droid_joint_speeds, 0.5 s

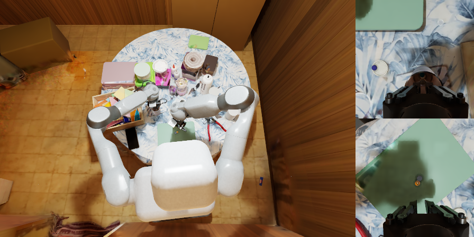R joints 47 69 -106 106 27 -21 -47, 382 -60 112, 1 -1 -100, 65 76 0, 19. L joints -24 -69 84 -70 19 -37 56, 542 94 69, -1 0 -100, 0 100 0, 11. Camera 19 -28 1360, 32 -2 -95, -10 -99 -1

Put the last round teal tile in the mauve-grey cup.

[-0.09, 0.07, 0.00, 0.04, 0.13, -0.21, 0.14, 0.78, 0.00, -0.03, 0.06, 0.03, 0.00, 0.02, -0.05, 0.71]
